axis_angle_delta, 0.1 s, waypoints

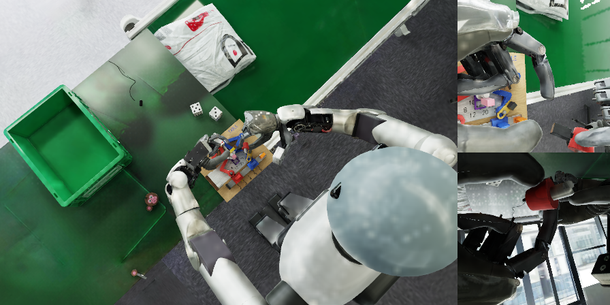R 361 -4 255, 10 80 -59, 54 45 71, 20, tips 91 103 104, 39 137 133, 15 103 70, -4 109 76, -20 105 68. L 402 40 245, -68 -73 -9, -73 67 13, 23, tips 93 -108 96, 40 -139 132, 15 -102 70, -3 -112 70, -17 -107 70. Camera 246 168 1236, 14 -12 -98, -68 -73 -1

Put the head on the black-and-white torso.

right position: 0.0 0.0 0.0; rotation: -0.23 0.96 0.18 0.4; gripper: 0.0; index: 0.0 0.0 0.0
left position: 0.7 1.0 0.0; rotation: 0.85 0.51 -0.12 0.3; gripper: 2.8; thumb: 0.0 0.0 0.0; index: 0.0 0.1 0.0; middle: 0.0 0.0 0.0
